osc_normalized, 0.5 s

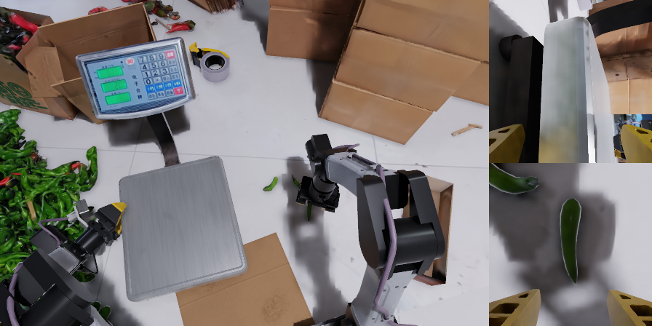R 322 -227 65, -4 2 -100, -55 -84 0, 47. L 448 295 82, 62 -75 -23, -2 -31 95, 68. Camera 97 23 896, 44 -11 -89, -28 -96 -2

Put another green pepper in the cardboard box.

[0.001, -0.003, -0.004, -0.007, 0.007, 0.001, -0.02, 0.000, 0.000, 0.000, 0.000, 0.000, 0.000, -0.44]
